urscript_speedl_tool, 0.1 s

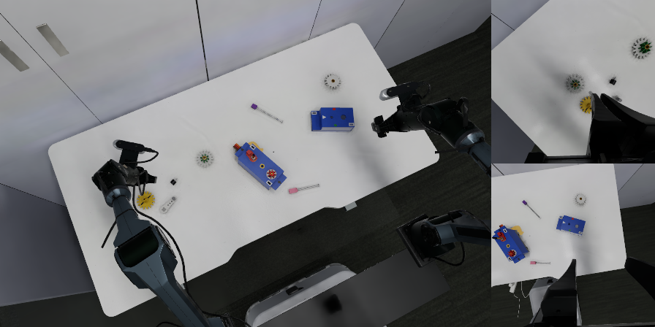R 413 952 382, -8 95 30, 95 -2 32, 84. L -294 1116 270, 6 97 25, 98 -1 -19, 7. Camera 1229, 2 96 27, 100 -2 0

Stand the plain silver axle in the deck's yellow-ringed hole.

speedl(in_tool([0.000, 0.000, 0.000, 0.00, 0.00, 0.00]), a=5) # right
rq_move(37) # right
speedl(in_tool([0.057, 0.132, -0.017, -0.11, 0.00, 0.38]), a=5) # left
rq_move(255) # left
